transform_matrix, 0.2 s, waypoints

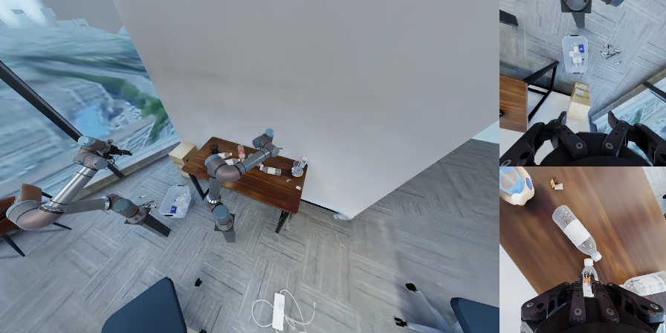R 537 -729 141, 5 9 -99, -63 78 4, 18. L 370 469 261, 48 0 -88, -2 100 -1, 87. Camera -422 -669 1125, 65 5 -76, 7 -100 0
right matrix: -0.777 -0.628 0.052 0.537 -0.622 0.778 0.091 -0.729 -0.097 0.038 -0.995 0.141; gripper: 0.018
left matrix: -0.876 -0.016 0.482 0.370 -0.020 1.000 -0.002 0.469 -0.482 -0.011 -0.876 0.261; gripper: 0.087

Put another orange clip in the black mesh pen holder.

right matrix: -0.561 -0.826 0.050 0.620 -0.812 0.561 0.163 -0.620 -0.162 0.051 -0.985 0.140; gripper: 0.000
